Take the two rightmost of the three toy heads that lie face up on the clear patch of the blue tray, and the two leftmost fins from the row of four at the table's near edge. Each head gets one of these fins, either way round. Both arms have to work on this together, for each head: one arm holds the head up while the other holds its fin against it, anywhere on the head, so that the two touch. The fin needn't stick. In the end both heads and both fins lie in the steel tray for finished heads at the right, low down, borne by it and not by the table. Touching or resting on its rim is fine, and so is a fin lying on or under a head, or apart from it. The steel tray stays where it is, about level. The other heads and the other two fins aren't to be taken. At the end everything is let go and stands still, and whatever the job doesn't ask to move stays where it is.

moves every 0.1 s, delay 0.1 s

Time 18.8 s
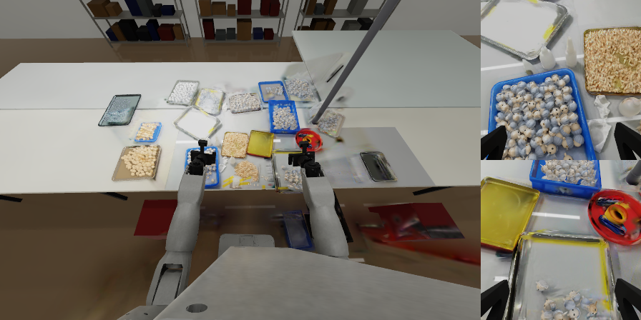C562 R583681361507562578599487502089e575651210 L446683364498562578599512494089e448650213 E500562

B520504500
B520505500
B519505500
B519505500
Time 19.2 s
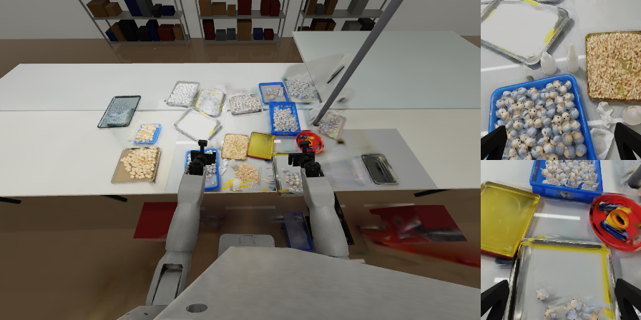C561 R585680360508562578599487501089e575649209 L448682364498562578599512493089e449649213 E500562

B519505500
B520505500
B520505500
B520505500
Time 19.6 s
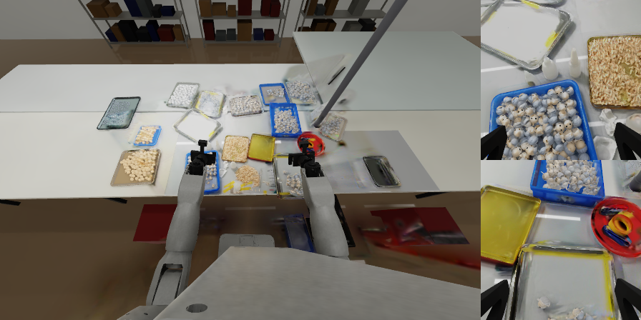C561 R586681362506562578599487503089e579651211 L450683364497562578599512495089e453650213 E500562

B520505500
B520504500
B515503500
B510502500
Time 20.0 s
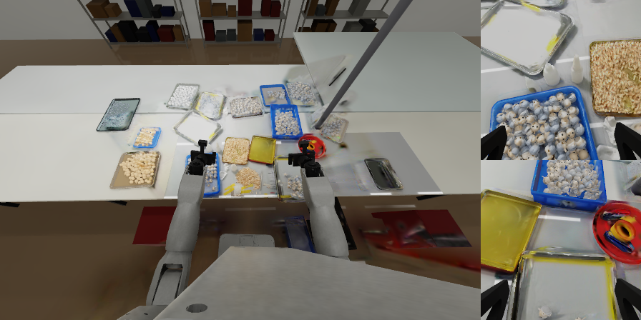C562 R583681359507562578599487502089e576651208 L447683362497562578599512494089e449650210 E500562

B505502500
hold
hold
hold
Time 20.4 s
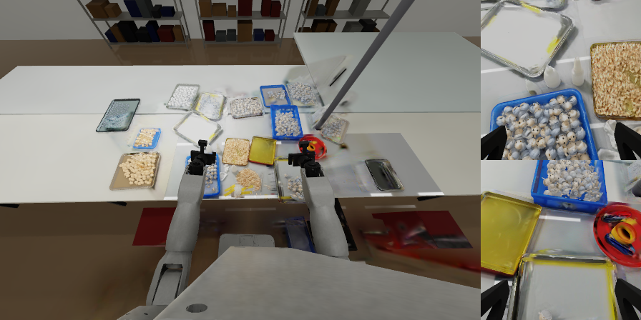C562 R584685360507562578599487502089e575655208 L447687363498562578599512494089e449654211 E500562

hold
R494504495499500501495 L500502496499500500500
R488508490498500501495 L501506492498500500500
R477518480495499502495 L501513485495501499500
R465526471493498503495 L501519478493502499500
R457533464492498504495 L501525472492502499500
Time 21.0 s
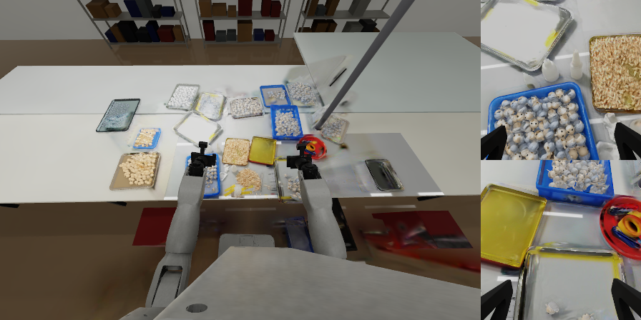C562 R576691354505566575599489503081e572655204 L448692359499566575599510492089e448654209 E500562

R455536460491498505495 L500528467491502499500
R453537458490498505495 L501532464489502499500
R453535458490499504495 L502533463489502499500
R452535459491499504495 L502532463489503498500
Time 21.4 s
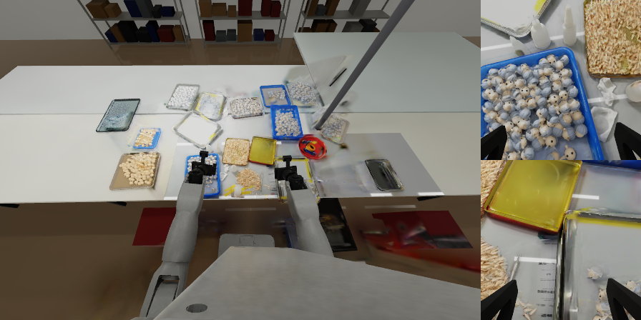C562 R558704339499575566600496507073e564654195 L448703346501575566599508489089e446654202 E500562

R452536459491498505495e484495479 L501533462489503498500
R453538459490498505495e488495482 L499533462489502499500
R456537461490498504495 L500534461488502499500
R478522477494500502495e497497493 L502521476493502499500e494497490
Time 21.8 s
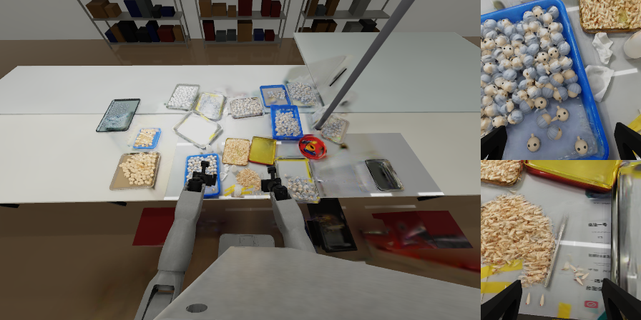C562 R539718324492582556599503510066e558653189 L449716332505584553599504484089e444653196 E500562

R492507492498501501495e509499499 L500507491e496498496
R501499500500500500495e517501502 Le498499500
R492511491497501498495 L500509488496501500500
R489510491497500499495e502499501 L500509488496500500500e497498496
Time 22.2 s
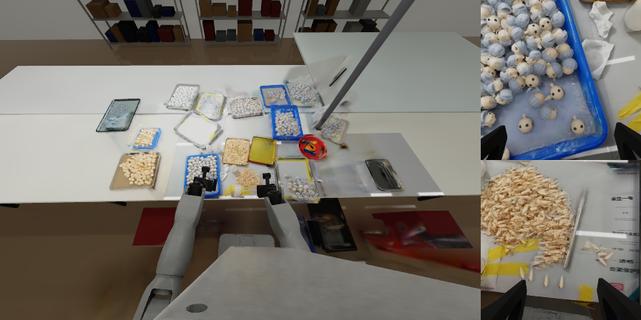C562 R537722321493584553600503508058e559652187 L449719328506586550598503483089e442652194 E500562

R485505494498499502495e507500501 L500505494e497498498
R495499500500499501495e514500503 L500502497e499498498
R510498504501501498495e517501504 L500501498e499499499
R491511492498501499495 L500511486496501499500
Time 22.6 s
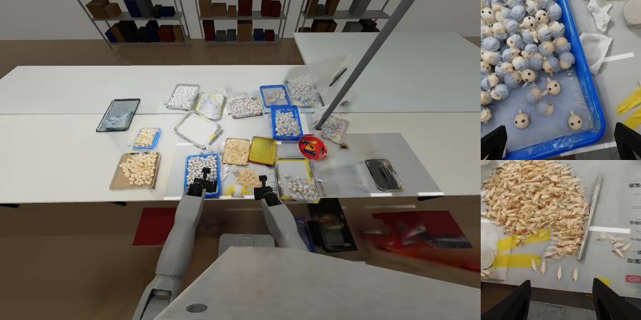C562 R532725318492586551600505508050e561653187 L449720327506587549599502483089e442652193 E500562

R485510490498500500495e501499501 L500511486496501499500e496497495
R484506491498500501495e507500503 L499508490e498498496
R496500498500500501495e515500505 L500502497e500499499
R496511493497502499495 L501506491497501500500
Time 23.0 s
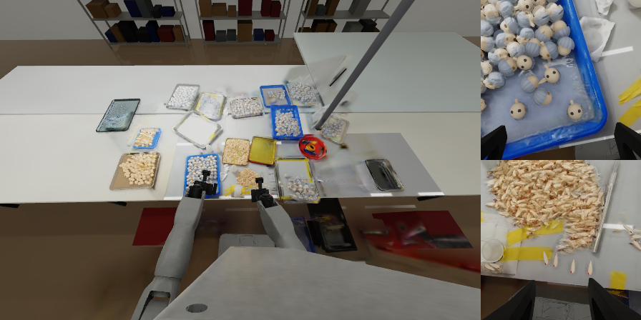C562 R525728314490587549599507509042e562653188 L449724323507589545598501482089e441652192 E500562

R495509495497501499495e504500505 L501506492e498498498
R490505495498500500495e509500506 L500503495e498498498
R495499499500500500495e516500506 L499501498e499499499
R493509493498501499495 L500507491498501500500
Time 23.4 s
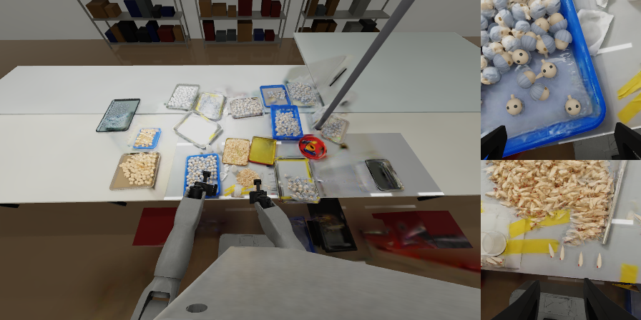C562 R522731312490588546599507508034e564653190 L449725322507590544598501482089e441652192 E500562

R495510494498501499495e505500505 L500507491e498498497
R488511490497501500495 L499508489497500499500
R491505494498500500495e506500504 L499505493e498498498
R494505496498501500495 L500505494498501500500
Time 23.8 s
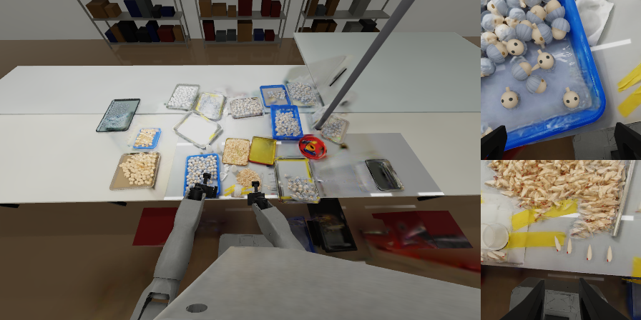C562 R519734309492590543600506507027e566653191 L449728319508591541598499481089e440651191 E500562

R497503499499501500495 L499503496
R500502498500501500495 L499501497
hold
hold
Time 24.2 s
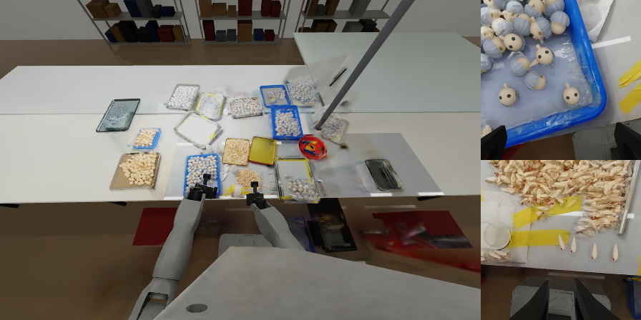C562 R519735309492590543600506507020e566654192 L449728318508591540598500480089e439651191 E500562

hold
hold
hold
hold
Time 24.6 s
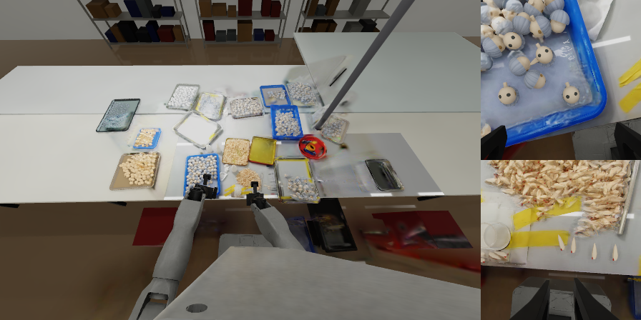C562 R519735309492590543600506506020e566654192 L449729318508591540598500480089e439651191 E500562

hold
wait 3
R500500503499495500495 L502502500500497500495
R499501505497490501495 L505504500500494500495
R501503511496482502495 L510508501500489499495
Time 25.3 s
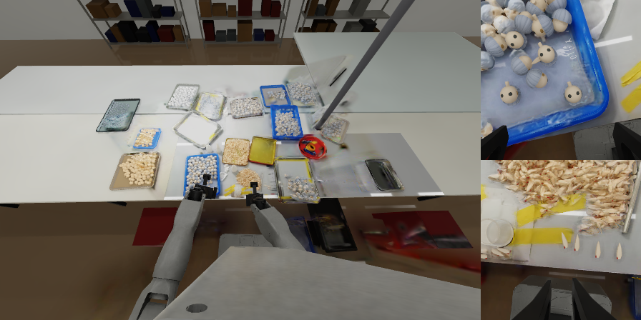C562 R516736308487591540599508513015e570654195 L448729318505591540599502484084e443651191 E500562

R504504518496478502500 L515510502500486498495
R510506521497482499500 L518512503500490498495
R510508521498489498500e529496542 L516512505500495498495
R503510515499495499500e515497531 L508510509501498499495
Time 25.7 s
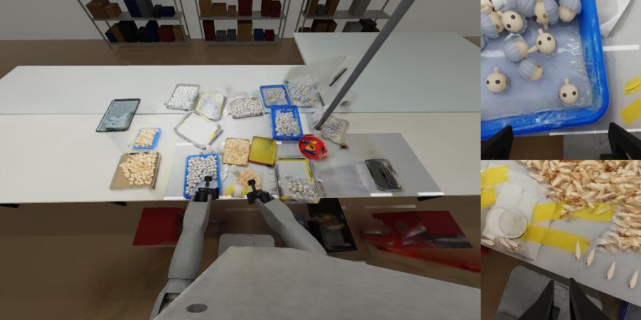C562 R518740313477592531593511536013e581654207 L454735316502592539600499496077e454653191 E500562

R498512511 L500507510501499500495
R500507508 L499503508501500500495
R498503502 L500499505501500500495
R496499500 L499497504501499500495
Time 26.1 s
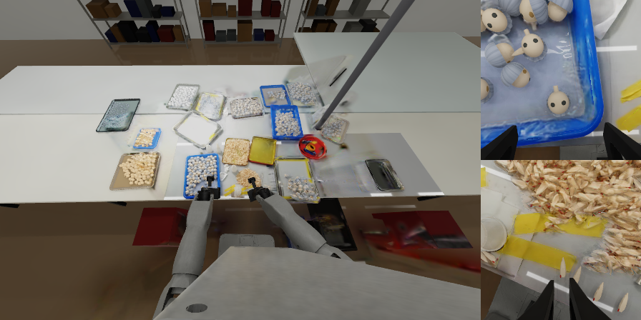C562 R518743316477592530592511537013e584653214 L454738318501592539600500497069e456653193 E500562

R496498500 L499497504501499500495
R497498500 L500497503501500500495e496499502
R498498500 L500497504501500500495e496499502
R498498500 L499498503500500500495
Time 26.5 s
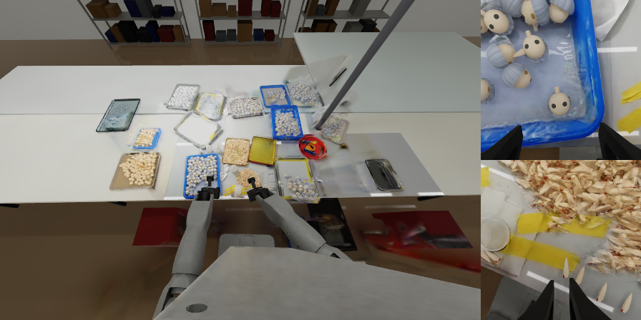C562 R517743316476592530592512538013e584653214 L454738318501592540600499498061e455653194 E500562

L499498502500500500495
L501498501500500500495
L501499499500500500495
L500499499500500500495
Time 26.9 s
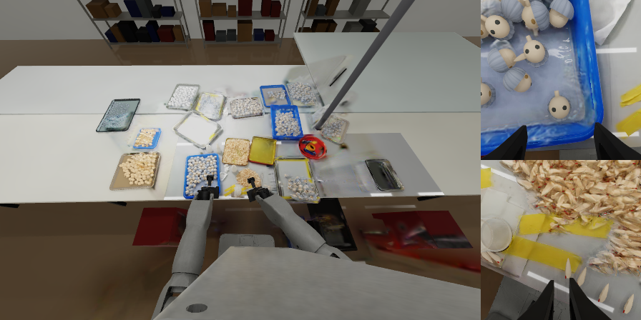C562 R517743316476592530592512538013e583653214 L454737319501592540600500498053e455653194 E500562

L500500499500500500495
L500500499500500500495
L499499500500500500495
L500499500500500500495
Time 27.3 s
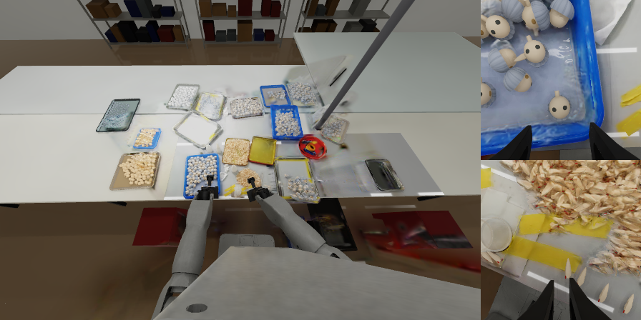C562 R517743316476592530592512538013e583653214 L454737319501592540600500498045e455653194 E500562

L500499500500500500495
L500499500500500500495
L500499500500500500495
hold
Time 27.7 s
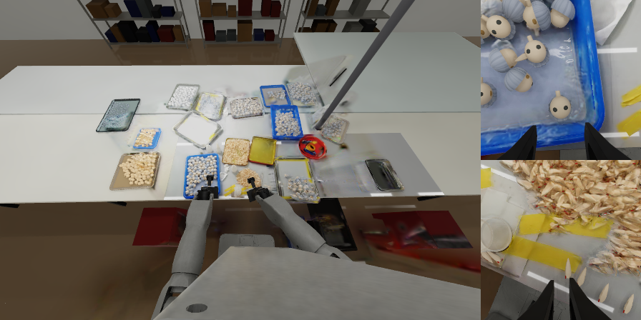C562 R517743316476592530592512538013e583653214 L453737319501592540600500498038e455653194 E500562

hold
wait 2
R499503502
R497507502
R496508502
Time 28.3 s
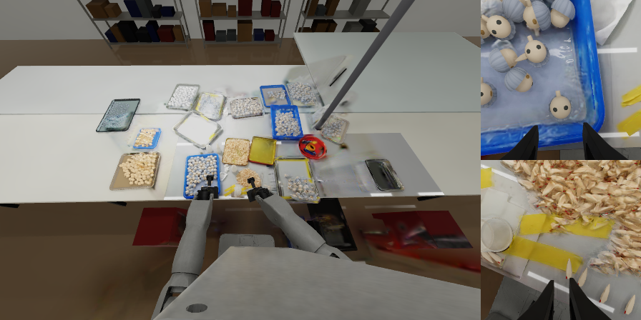C562 R516745316476592530592512538013e583654214 L453737319501592540600500498037e455653194 E500562

R496505504
R497504506e503498511
R498504505e505497512
R501501505
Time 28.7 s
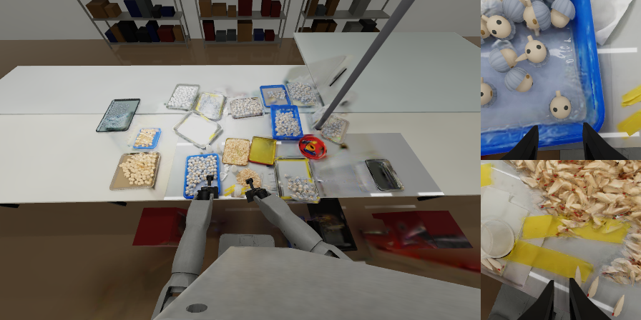C562 R512747315474592529591514539013e582654217 L453737319501592540600500498037e455653194 E500562

R506500505
R506500503
R504499502
R502499502
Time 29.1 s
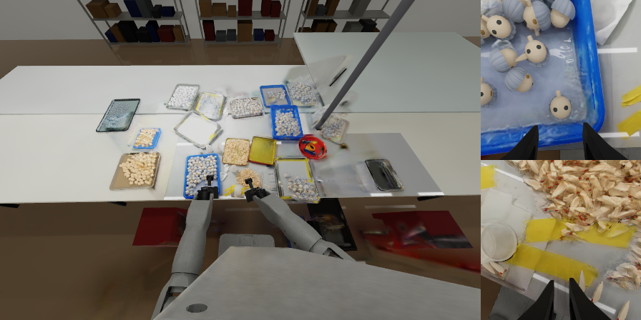C562 R513747316475592529592512538013e582653218 L453737319501592540600500498037e455653194 E500562

R502499502
hold
hold
hold
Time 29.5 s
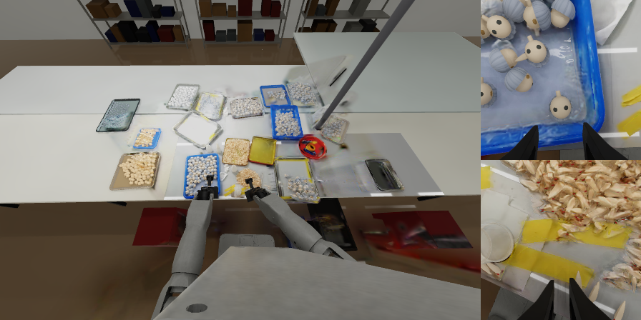C562 R514747317475592530592512538013e583653218 L453737319501592540600500498037e455653194 E500562

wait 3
R501499501
hold
R502499501
Re506498505
Re506498504
R501499502
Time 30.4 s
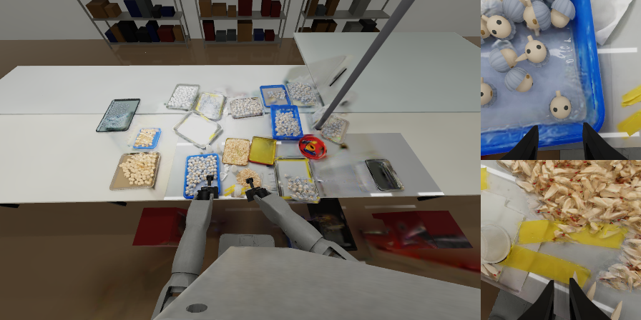C562 R515748317475592530592512538013e584653219 L453737319501592540600500498037e455653194 E500562

hold
hold
hold
hold
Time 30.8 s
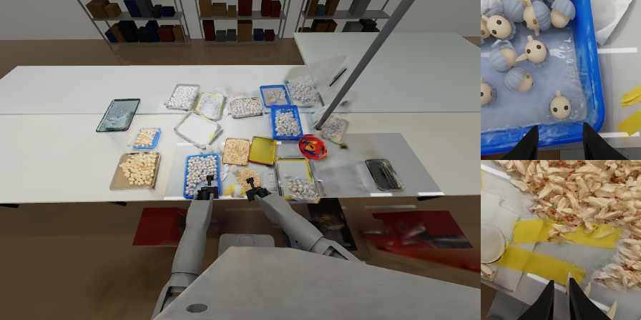C562 R515748318476592530592512538013e584653220 L453737319501592540600500498037e455653194 E500562

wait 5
R499501500
R499502500
hold
hold
hold
hold
R497500498
R496501498
R494501497
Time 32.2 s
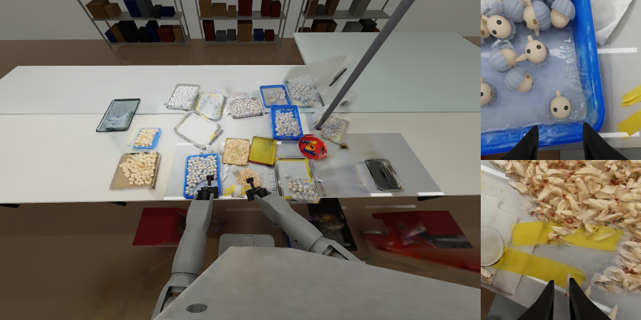C562 R515748318476592530592512538013e584653220 L453737319501592540600500498037e455653194 E500562

R494500496
R494500495
R494500495e503498503
R494500496e504498504
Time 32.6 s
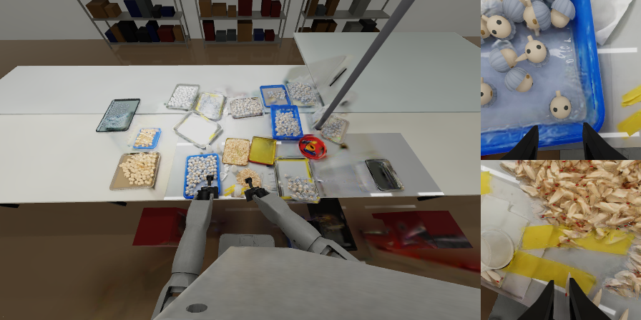C562 R512748317476592531592511537013e583653220 L453737319501592540600500498037e455653194 E500562

R495500496
hold
hold
R502496499
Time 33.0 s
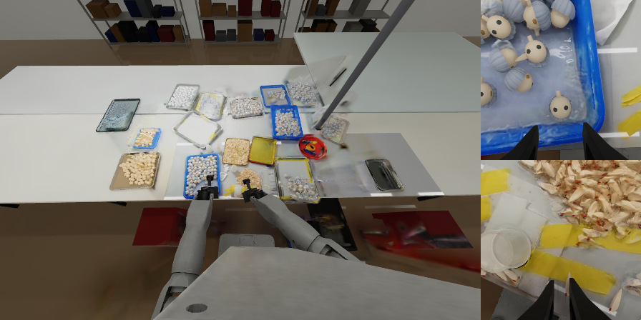C562 R510748316475592530592512538013e583653221 L453737319501592540600500498037e455653194 E500562

R503492499
R506489498501500498500
R508487497502500497500
R509490492501499496507e514497496
R509492491501499496507e515496498
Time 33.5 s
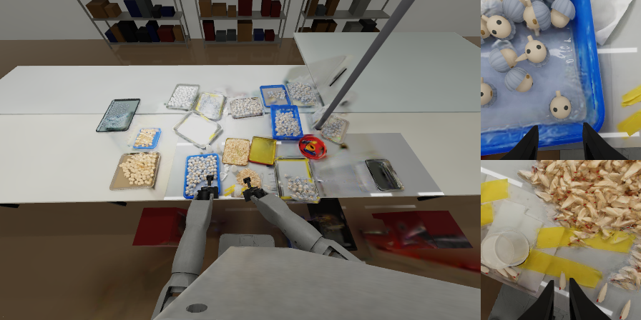C562 R512743316479592532592508538015e585653220 L453737319501592540600500498037e455653194 E500562

R507495496
R504496500
R501497501
R500497500
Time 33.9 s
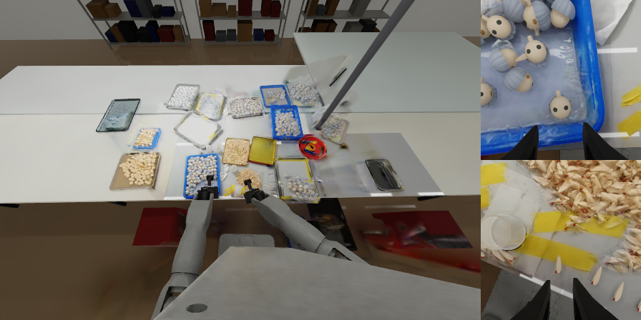C562 R513743314480592532592506539019e588652219 L453737319501592540600500498037e455653194 E500562

R501498500
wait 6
R498496499
R497492499
R496496501
R496504501
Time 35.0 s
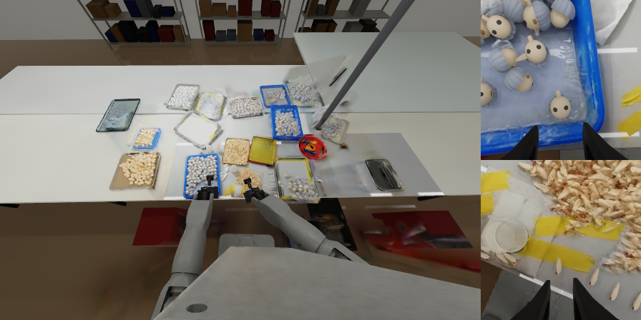C562 R513740315480592533592506539019e588652219 L453737319501592540600500498037e455653194 E500562

R498506500e502497509
R498502500e504497508
R498496504
R500496507
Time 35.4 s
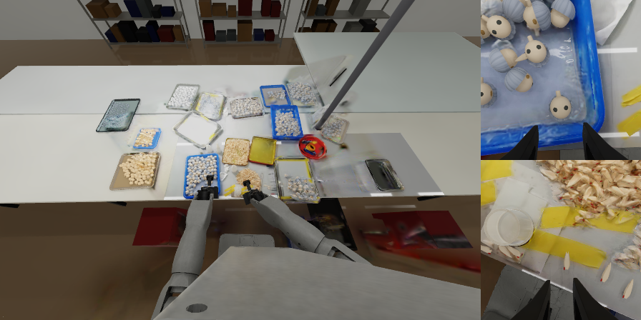C562 R512743313480593531592506539019e589652220 L453737319501592540600500498037e455653194 E500562

R501498504
R500498502
hold
hold
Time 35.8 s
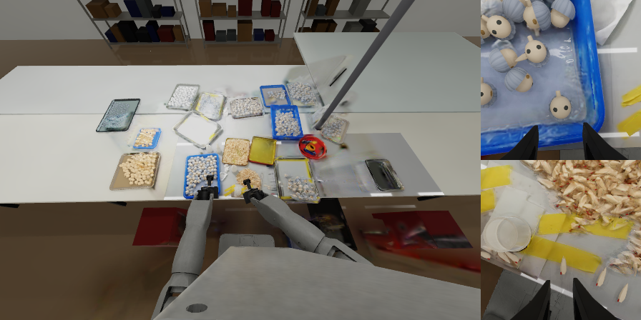C562 R512743314480593532592506539019e589652221 L453737319501592540600500498037e455653195 E500562

R500502502 L500504503
R499505504 L500508507
R499506505 L500510508
R499505505 L500507510
R495504502e501497511 L500507508
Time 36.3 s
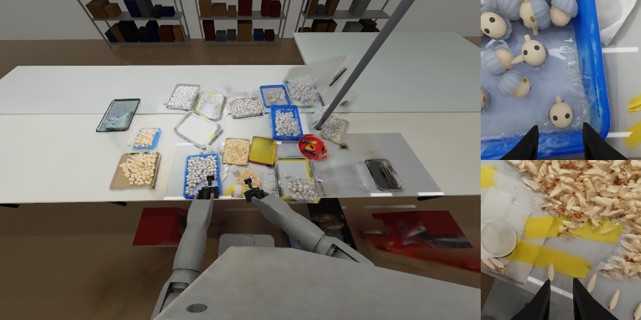C562 R514745316481593532592505539019e589652223 L453741321501592540600500498037e455654197 E500562

R495503502e502497511 L500508506
R498502504 L500508505
R502503506 L501507506
R500502503 L501503505
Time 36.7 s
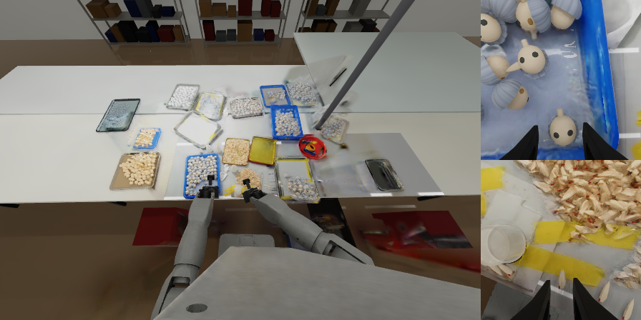C562 R512747316481593532592505539019e589651225 L453745322501592540600500498037e455654200 E500562

L501500503
R498498500 L501499502
R497498500
R498499499 L501498501
R499498500 L501498501
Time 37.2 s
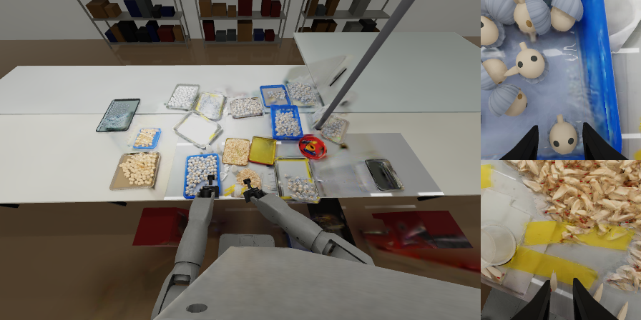C562 R513748317481593532592505539019e588651226 L453746323501592540600500498037e455654201 E500562

R499498500 L501498501
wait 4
R499499499
R498498498 L501499501
R498498498
R498499499
R499499499
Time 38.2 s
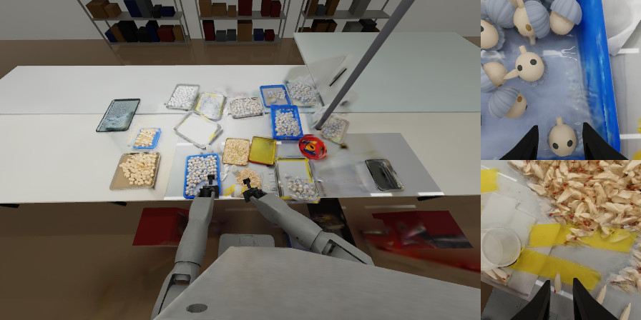C562 R512747317480593532592506539019e588651226 L453745324501592540600500498037e455654201 E500562

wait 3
R501501500
R500502500
R500503500
R500503501
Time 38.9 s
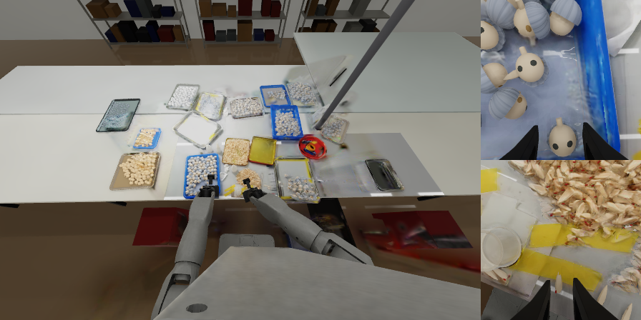C562 R512748317481593532592506539019e588651226 L453745324501592540600500498037e455654201 E500562

hold
Re502498505
R499499501e503498505
R501498503
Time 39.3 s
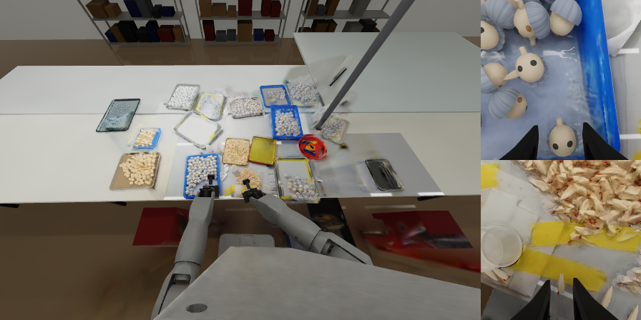C562 R510748316480593532592506540019e588651226 L453745324501592540600500498037e455654201 E500562

R502499502
hold
hold
hold
